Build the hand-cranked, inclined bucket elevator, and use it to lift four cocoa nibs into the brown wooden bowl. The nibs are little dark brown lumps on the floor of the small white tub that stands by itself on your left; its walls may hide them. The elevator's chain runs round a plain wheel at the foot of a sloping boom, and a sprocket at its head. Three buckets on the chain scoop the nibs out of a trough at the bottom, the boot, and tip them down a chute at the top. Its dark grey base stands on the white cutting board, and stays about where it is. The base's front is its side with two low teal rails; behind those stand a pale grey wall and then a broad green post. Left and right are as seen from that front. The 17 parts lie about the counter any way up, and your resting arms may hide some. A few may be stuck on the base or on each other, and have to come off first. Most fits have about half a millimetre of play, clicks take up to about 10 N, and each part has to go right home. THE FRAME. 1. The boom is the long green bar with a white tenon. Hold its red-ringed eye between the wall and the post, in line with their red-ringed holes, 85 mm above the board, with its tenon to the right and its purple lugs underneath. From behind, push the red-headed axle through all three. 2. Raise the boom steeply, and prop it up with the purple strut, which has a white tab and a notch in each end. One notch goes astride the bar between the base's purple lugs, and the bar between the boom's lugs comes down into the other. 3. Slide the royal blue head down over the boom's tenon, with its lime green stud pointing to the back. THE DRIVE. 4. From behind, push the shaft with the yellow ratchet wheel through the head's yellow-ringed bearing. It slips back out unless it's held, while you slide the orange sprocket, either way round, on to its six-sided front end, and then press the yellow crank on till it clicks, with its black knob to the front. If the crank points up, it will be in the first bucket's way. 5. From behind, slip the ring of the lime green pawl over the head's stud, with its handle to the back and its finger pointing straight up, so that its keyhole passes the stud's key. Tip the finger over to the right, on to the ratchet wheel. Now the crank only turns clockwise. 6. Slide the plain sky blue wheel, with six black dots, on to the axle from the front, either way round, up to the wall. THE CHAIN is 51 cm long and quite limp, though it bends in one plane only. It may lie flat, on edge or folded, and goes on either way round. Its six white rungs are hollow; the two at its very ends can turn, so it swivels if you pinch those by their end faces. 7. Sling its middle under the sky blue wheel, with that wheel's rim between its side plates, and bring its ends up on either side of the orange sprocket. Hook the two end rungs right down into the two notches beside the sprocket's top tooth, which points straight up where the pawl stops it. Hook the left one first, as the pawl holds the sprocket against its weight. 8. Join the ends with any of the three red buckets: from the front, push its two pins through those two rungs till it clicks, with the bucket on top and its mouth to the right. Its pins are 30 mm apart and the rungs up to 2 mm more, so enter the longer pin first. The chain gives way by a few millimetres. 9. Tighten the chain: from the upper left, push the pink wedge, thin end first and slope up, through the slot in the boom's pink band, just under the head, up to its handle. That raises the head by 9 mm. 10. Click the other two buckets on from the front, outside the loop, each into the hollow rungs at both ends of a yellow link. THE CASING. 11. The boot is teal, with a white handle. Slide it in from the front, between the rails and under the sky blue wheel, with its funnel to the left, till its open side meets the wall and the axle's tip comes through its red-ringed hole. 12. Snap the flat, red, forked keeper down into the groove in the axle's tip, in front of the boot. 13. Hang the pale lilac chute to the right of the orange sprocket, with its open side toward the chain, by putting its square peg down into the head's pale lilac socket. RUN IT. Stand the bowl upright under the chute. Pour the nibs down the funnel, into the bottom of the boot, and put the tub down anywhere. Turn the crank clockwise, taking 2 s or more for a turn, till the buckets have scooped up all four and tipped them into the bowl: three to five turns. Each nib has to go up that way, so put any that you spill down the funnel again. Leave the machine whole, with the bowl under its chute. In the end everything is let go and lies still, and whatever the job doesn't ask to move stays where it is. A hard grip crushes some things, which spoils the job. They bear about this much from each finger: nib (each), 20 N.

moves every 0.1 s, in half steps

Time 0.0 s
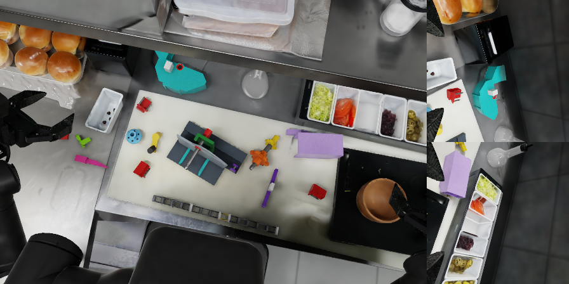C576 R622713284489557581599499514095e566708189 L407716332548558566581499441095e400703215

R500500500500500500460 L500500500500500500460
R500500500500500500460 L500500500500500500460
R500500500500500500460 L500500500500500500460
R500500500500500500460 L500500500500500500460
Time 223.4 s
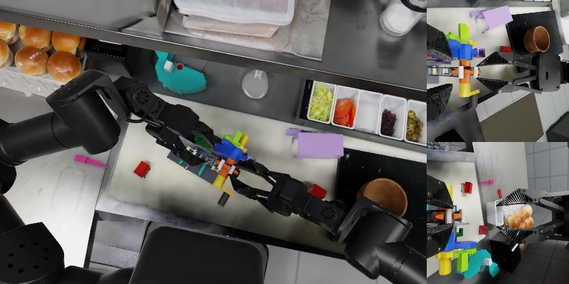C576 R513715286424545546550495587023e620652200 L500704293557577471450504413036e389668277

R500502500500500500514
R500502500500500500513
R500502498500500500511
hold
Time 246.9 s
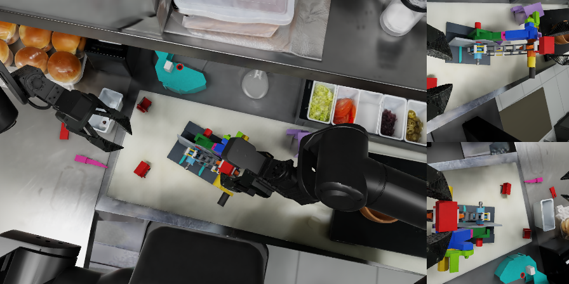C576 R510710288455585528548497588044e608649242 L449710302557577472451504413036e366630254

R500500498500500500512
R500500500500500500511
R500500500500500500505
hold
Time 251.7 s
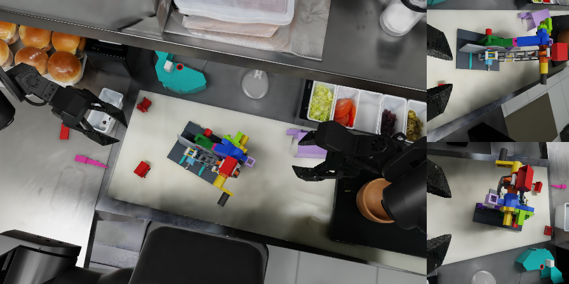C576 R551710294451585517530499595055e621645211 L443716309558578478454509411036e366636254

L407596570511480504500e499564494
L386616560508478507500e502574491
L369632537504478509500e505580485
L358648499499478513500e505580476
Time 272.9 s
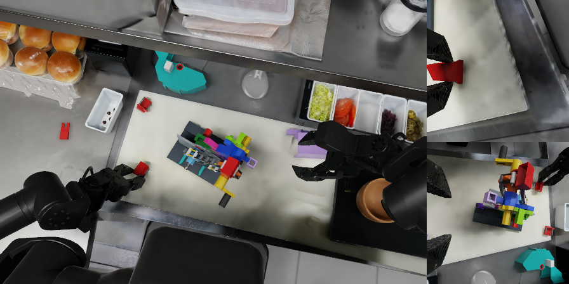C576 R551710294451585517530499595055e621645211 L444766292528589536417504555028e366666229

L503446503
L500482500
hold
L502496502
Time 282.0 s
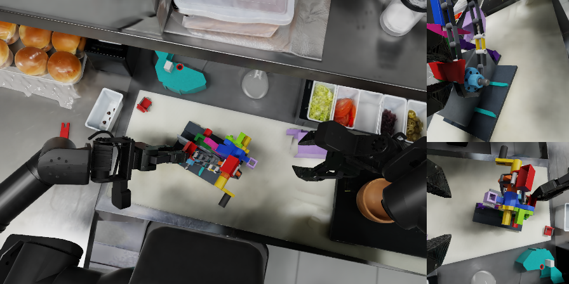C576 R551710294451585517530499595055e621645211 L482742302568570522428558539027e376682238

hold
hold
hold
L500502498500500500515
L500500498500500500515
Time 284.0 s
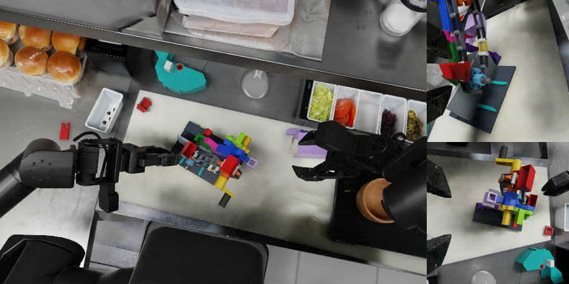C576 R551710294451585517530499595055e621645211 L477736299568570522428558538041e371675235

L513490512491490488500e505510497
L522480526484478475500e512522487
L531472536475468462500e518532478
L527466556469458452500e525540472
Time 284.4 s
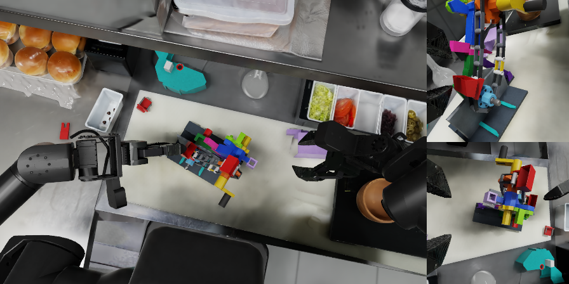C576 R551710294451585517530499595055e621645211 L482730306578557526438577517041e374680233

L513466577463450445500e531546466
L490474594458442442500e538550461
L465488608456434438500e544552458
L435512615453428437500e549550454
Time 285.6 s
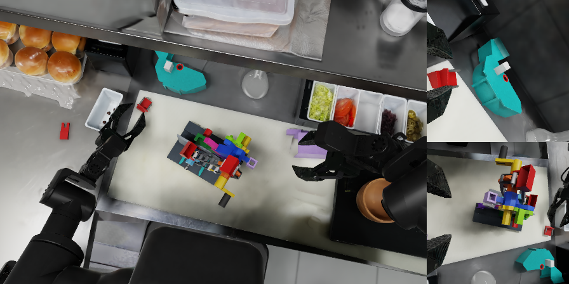C576 R551710294451585517530499595055e621645211 L441764342538537585574543448041e401702211

L479560478483482487500e520508489
L494524491493492495500e509504496
L499508496
hold
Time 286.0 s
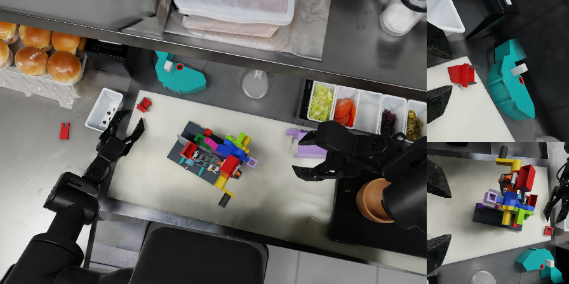C576 R551710294451585517530499595055e621645211 L439770340534540585578538450041e403703210

hold
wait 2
L510504506493496504500
L516506515484492510500
L523502530489494507500
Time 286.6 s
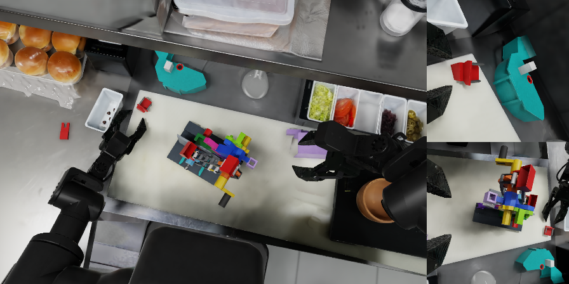C576 R551710294451585517530499595055e621645211 L440772342529548583578538451041e404704211

L523504538497498503500
L512510526
L505506515
L501506504498500500475
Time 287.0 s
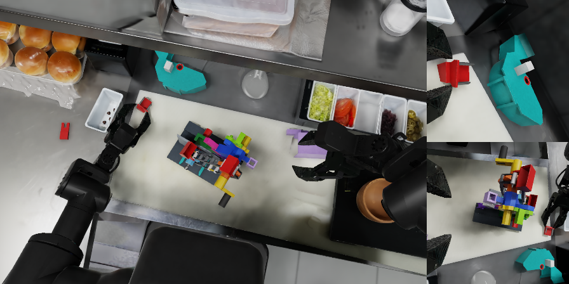C576 R551710294451585517530499595055e621645211 L443772346528549583578538451039e406706215

L500504500498500500475e491498506
L500504500498500500480e491496504
L500502500500502500486
L500502500500500500486
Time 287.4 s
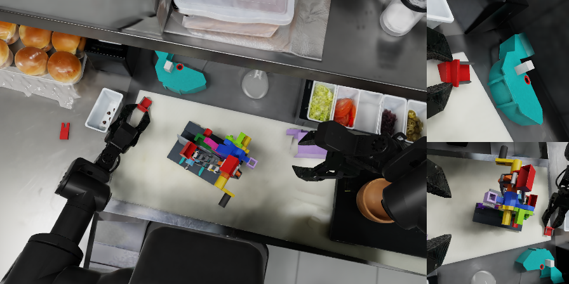C576 R551710294451585517530499595055e621645211 L443772346529549582578538450031e405705216

L498502498500500500486
L498468498
L498432498
L501440504
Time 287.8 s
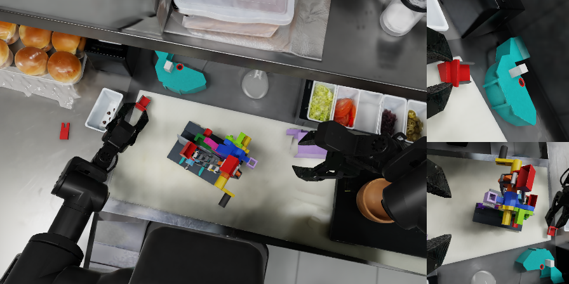C576 R551710294451585517530499595055e621645211 L443766346528550582578537450031e404704214

L501472504
hold
L500496502
L501496504
L501496504
L500496502
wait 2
L506500489498500498490e500498492
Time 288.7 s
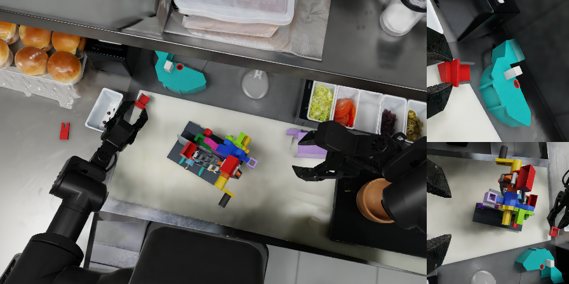C576 R551710294451585517530499595055e621645211 L443764346529549582578537450031e403704212

L518504459494502491490e499492469
L531506417488502482490e497482439
L541504378482502475490e497468411
L547494350479504472490e495452393
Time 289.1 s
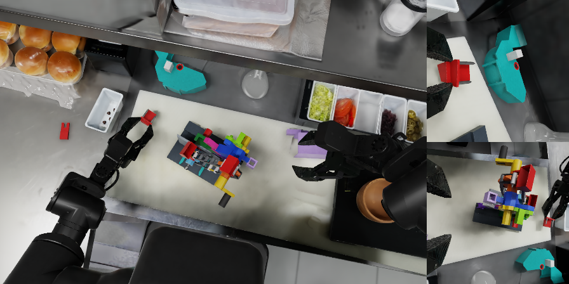C576 R551710294451585517530499595055e621645211 L450764329538552577581521446031e402699201

L546478336479502468490e494436382
L541460335478500466490e496420380
L537444344477500468490e499408385
L530432360479498472490e502400399
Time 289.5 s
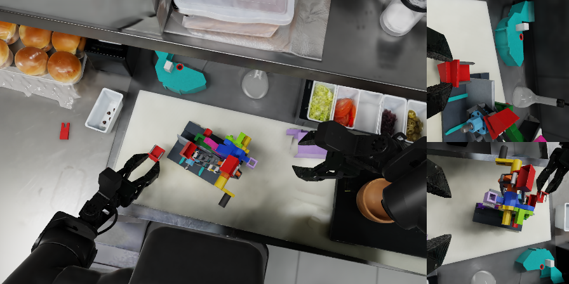C576 R551710294451585517530499595055e621645211 L459754298551552569583493444031e402684179

L525426384482498473490e504400415
L520432405485498479490e504408434
L512444434489496486490e504426454
L507466459492498492490e502452473
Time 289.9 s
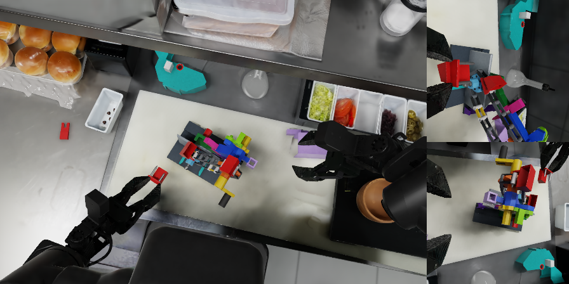C576 R551710294451585517530499595055e621645211 L463741282557550565582477447031e402668167

L502486483e502480489
L499498496
hold
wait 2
L512502499499500494490e501506504
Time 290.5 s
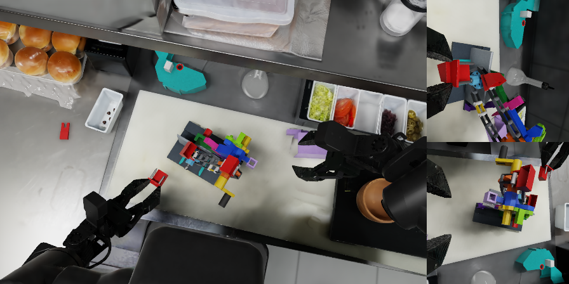C576 R551710294451585517530499595055e621645211 L463740281557550565581475447031e402667167

L545508500493498479490e493524516
L584516498487498462490e485548536
L609524494481502453490e479564552
L616532489477504452490e477570564
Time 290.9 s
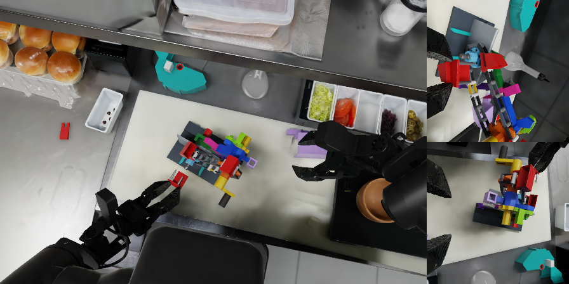C576 R551710294451585517530499595055e621645211 L480744280569540561571448453031e399675173

L610536486474504457490e477568571
L592542482472504465490e481558570
L567540481476504475490e484544559
L540528487485504487490e490526539
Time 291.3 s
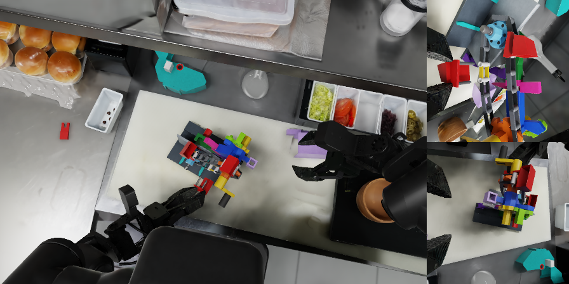C576 R551710294451585517530499595055e621645211 L496751277578533553556426463031e396686185

L517514494495502497490e496512517
L504504499
L502504498
L500502498
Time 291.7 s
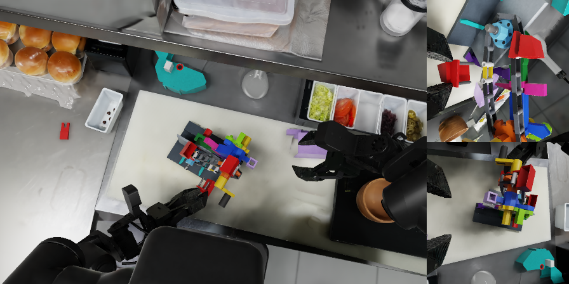C576 R551710294451585517530499595055e621645211 L497752277579533552555425464031e396687187

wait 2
L503502503
L506500509
L507500511
L506500509
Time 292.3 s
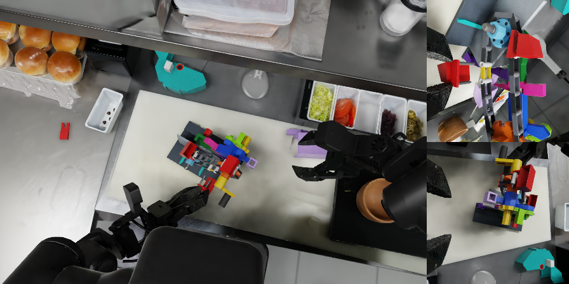C576 R551710294451585517530499595055e621645211 L498752278579533552556425463031e396688188

L508500508
L508500508
L506500509
L503500505
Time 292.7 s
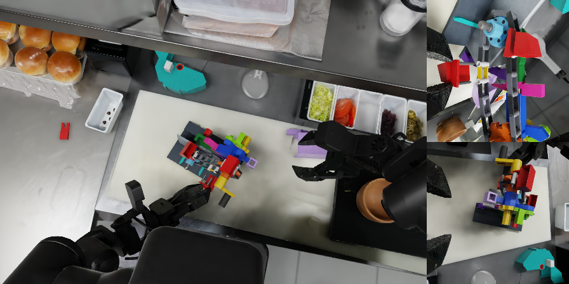C576 R551710294451585517530499595055e621645211 L499752280579533552556425463031e396689189

hold
hold
hold
L502500502500498498490
L505500503499498496490
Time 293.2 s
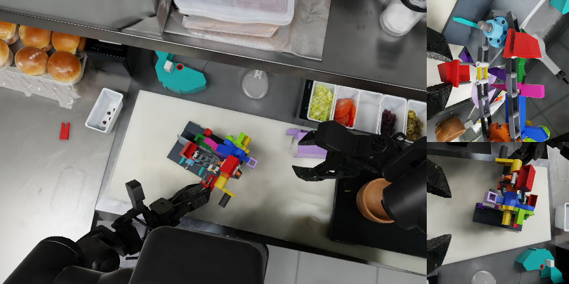C576 R551710294451585517530499595055e621645211 L499752280579532553555425464031e397690189

L508500507
L509500512
L507498513
L504500509
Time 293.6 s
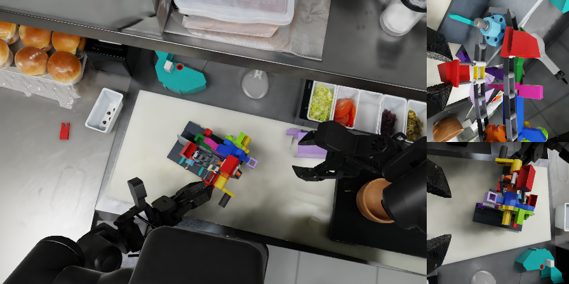C576 R551710294451585517530499595055e621645211 L500752282579532553555424464031e398691190

L505498511
L507498515
L505492515502498500490
L505488513503498497490
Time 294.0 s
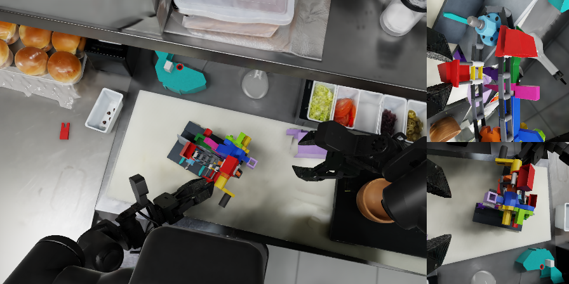C576 R551710294451585517530499595055e621645211 L501751284578532553555424464031e399692191

L504492509
L504494509
L504500507
L505506505498500500490
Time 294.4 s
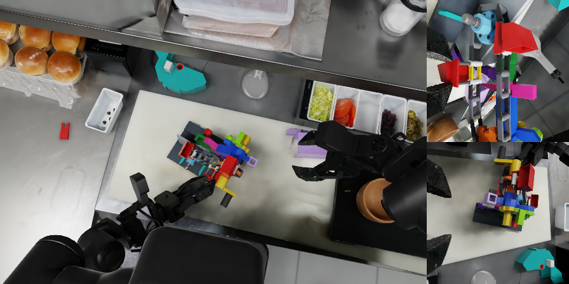C576 R551710294451585517530499595055e621645211 L502751285579531554554424464031e400693191

L504506501
hold
hold
hold
hold
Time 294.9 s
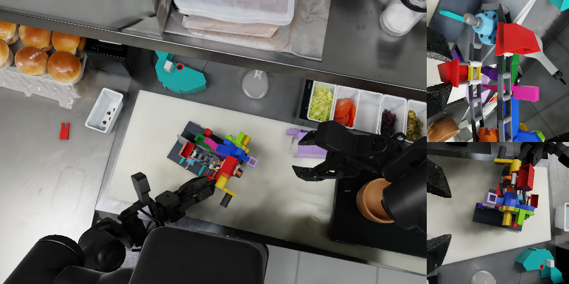C576 R551710294451585517530499595055e621645211 L502752285579531553554424464031e400694192

L505500511498502502490
L508500519497506505490
L508494519498506502490
L503490522
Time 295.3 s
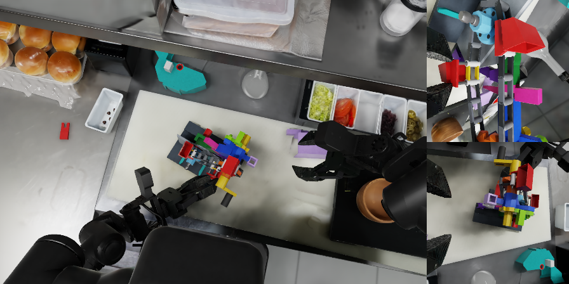C576 R551710294451585517530499595055e621645211 L504752286580534550555424465031e400695195

L502490520
L502492520
L502492516
L501492514
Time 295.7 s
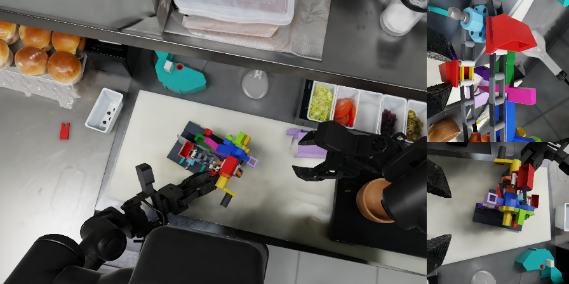C576 R551710294451585517530499595055e621645211 L505752289580534550555424464031e400696197

L503494512
L505494511
L503494514
L501492514
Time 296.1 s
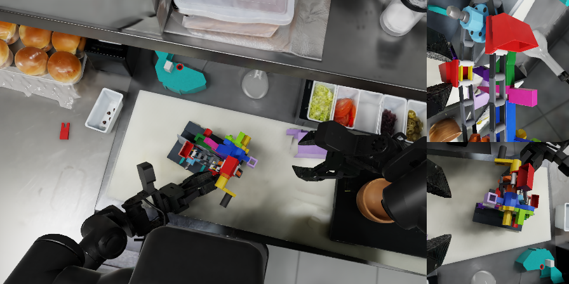C576 R551710294451585517530499595055e621645211 L505752289580535549555424465031e400697197

L501490514
L501490512
L501490512
L499490513
L499490513
L499490513
L499490513
L499490513
L499490513
L499490513
L499490513
L499490513
L498492509
L497492505
L495494503
L494496499
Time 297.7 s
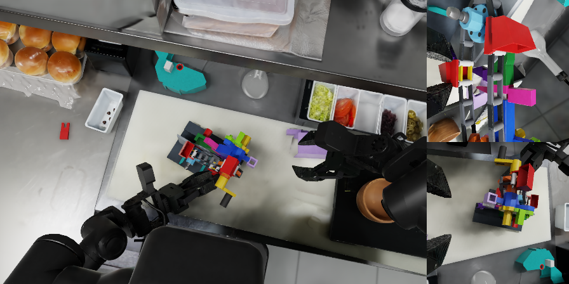C576 R551710294451585517530499595055e621645211 L505752289580534550555424464031e400697197

L495498495
L494502493498500502490
L497502495
hold
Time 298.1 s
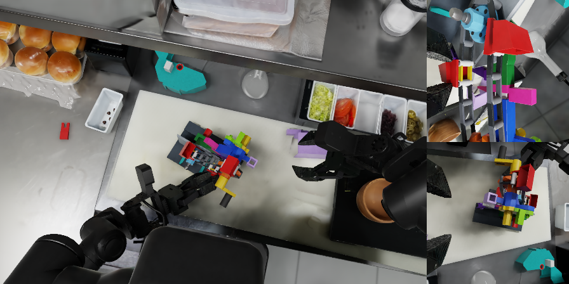C576 R551710294451585517530499595055e621645211 L505752288579535550555424465031e400696196

hold
hold
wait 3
L500498500497506503490
L500498500493512508490
